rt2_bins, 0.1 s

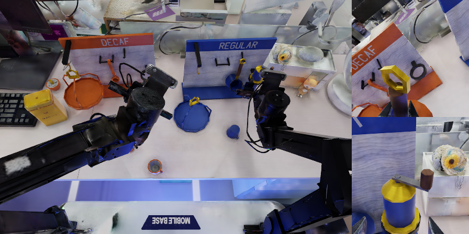R 465 -310 150, 97 -17 -16, -17 -99 0, 54. L 340 68 271, 94 -1 -35, -21 -83 -52, 14. Camera 0 -5 716, 48 -2 -88, 1 -100 2

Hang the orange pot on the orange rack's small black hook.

0 128 128 128 128 128 128 95 137 136 129 118 125 146 255
